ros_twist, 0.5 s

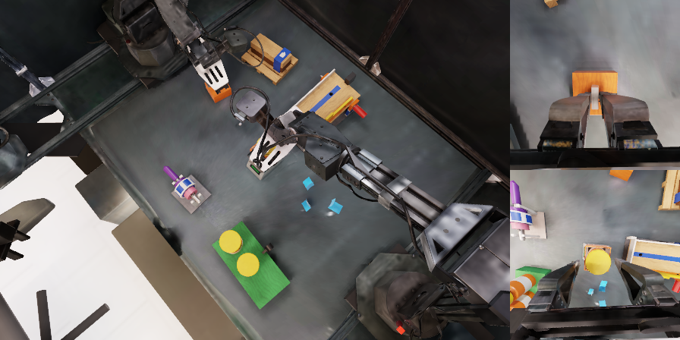R 8 -9 120, -4 34 -94, 99 11 -1, 68. L 56 247 45, 20 -4 -98, -21 -98 -1, 7. Camera -187 -190 793, 19 22 -96, 74 -67 -1

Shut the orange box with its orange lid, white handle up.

right_twist: {linear: {x: -0.044, y: -0.048, z: 0.121}, angular: {x: 0.28, y: 0.23, z: 0.04}}
right_gripper: {position: 0.068}
left_twist: {linear: {x: -0.001, y: 0.000, z: 0.069}, angular: {x: 0.00, y: 0.00, z: -0.01}}
left_gripper: {position: 0.000}
